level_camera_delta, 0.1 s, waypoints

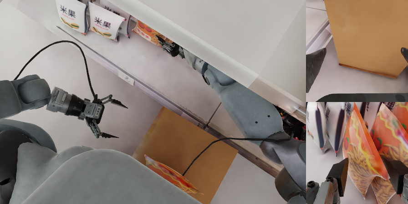R 35 969 470, -57 47 67, 76 1 65, 49. L -98 975 148, 87 43 -25, -27 0 -96, 101. Camera 1080, 0 98 22, 100 0 0

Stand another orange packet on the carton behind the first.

R497500496500500500451 L500500500500499501501
